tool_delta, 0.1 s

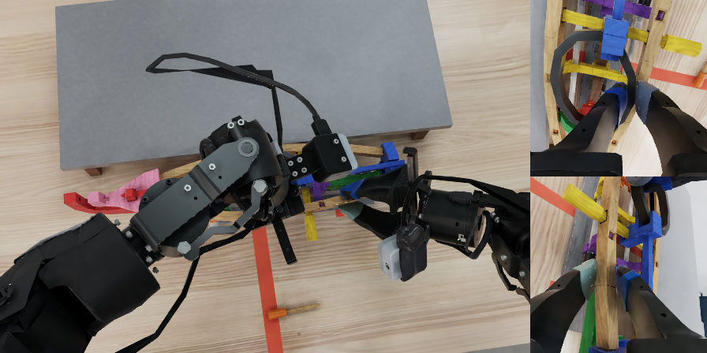R 99 731 169, -87 43 26, -17 -75 64, 16. L 12 708 162, 16 99 5, 35 -1 -94, 6. Camera 824, 0 97 26, 100 0 0

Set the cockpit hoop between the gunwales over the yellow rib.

R500500500500500500490 L495499500499499515494
